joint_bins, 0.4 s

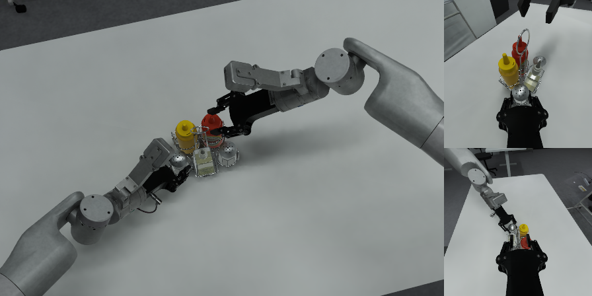R joints 66 47 -79 -84 49 15 49, 469 -42 205, 8 81 -57, 99 -10 0, 36. L joints -51 49 90 -94 -57 10 -5, 441 59 61, 44 -66 -62, -84 -55 -1, 38. Camera 172 23 1030, 28 -7 -96, -24 -97 0

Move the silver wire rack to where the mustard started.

128 128 128 128 128 128 128 131 128 128 128 129 130 126 127 191
